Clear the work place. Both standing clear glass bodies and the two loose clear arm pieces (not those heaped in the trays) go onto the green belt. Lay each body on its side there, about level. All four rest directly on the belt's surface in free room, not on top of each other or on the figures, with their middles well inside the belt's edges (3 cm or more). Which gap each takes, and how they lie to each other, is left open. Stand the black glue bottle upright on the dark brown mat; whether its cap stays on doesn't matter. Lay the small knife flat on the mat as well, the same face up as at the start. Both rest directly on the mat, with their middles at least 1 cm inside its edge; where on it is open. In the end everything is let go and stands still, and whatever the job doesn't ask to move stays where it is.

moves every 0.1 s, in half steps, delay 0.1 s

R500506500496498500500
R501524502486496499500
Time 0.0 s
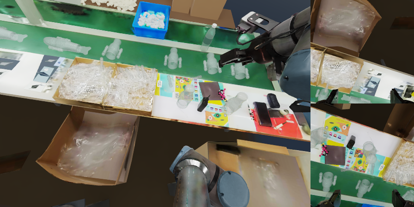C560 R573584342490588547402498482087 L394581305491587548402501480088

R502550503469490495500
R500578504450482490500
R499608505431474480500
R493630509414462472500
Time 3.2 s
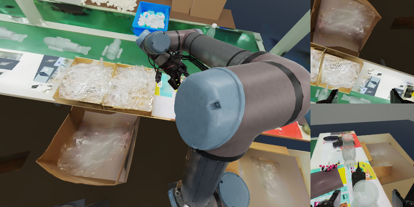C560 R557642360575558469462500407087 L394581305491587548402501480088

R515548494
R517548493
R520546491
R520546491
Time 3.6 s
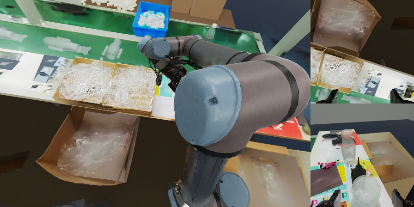C560 R558648360575558469462500407087 L394581305491587548402501480088

R520540491
R517536493
R513528495499500498460
R510522494499500498460
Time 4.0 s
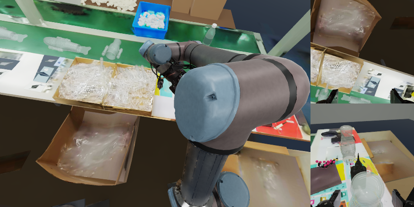C560 R561653359576558469462500407087 L394581305491587548402501480088

R507514496499500498460
R505508497
R503504498500502500460
R503502498500502500460
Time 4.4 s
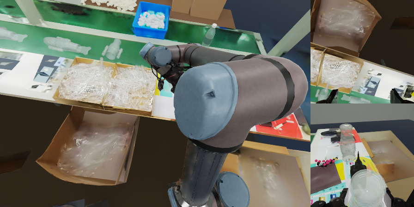C560 R561655359576557469462500407064 L394581305491587548402501480088

R500488500500502500460
R499472503500500500460
R490440518505500513460
R481410534511500526490
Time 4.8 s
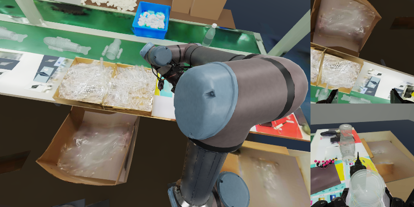C560 R562654358576557469462500408060 L394581305491587548402501480088

R467382559517500541490
R455366577521500552490
R447354591524500558490
R456384575520500546490
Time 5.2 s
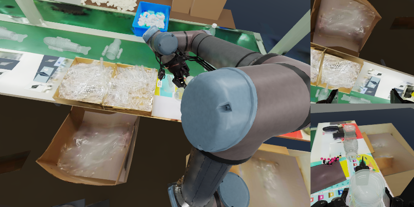C560 R558642365566569472462499408060 L394581305491587548402501480088

R454382580521500548490
R452378584522500550490
R446366594524500553490
R447366591525500555490
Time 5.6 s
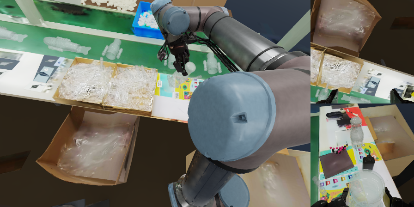C560 R552628375550584479461499408060 L394581305491587548402501480088

R449372588524500553490
R463404563517500541490
R476434542511498526490
R487460521506498515490
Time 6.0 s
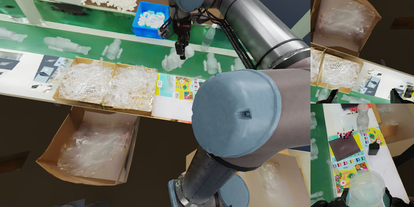C560 R546613385531594487461500408060 L394581305491587548402501480088

R494478510504500507490
R498488504
R498492501
R500494500
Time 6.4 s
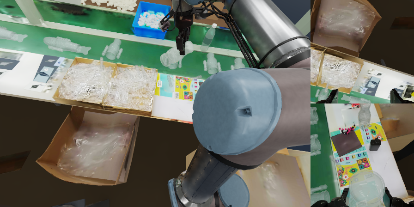C560 R545610387527596489462500408060 L394581305491587548402501480088

hold
hold
hold
hold
